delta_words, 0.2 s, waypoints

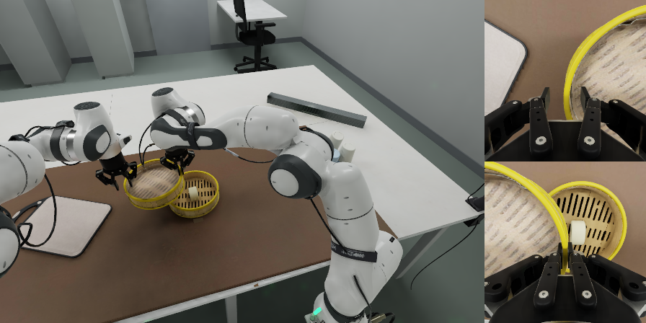R -241 735 739, 1 100 0, 94 -1 34, 10. L -443 738 668, 1 100 0, 94 -1 35, 45. Camera 897, 0 68 74, 100 0 0

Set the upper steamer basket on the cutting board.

R away 2 tipaway 0 close 10 L down 2 away 3 tipaway 0 close 4
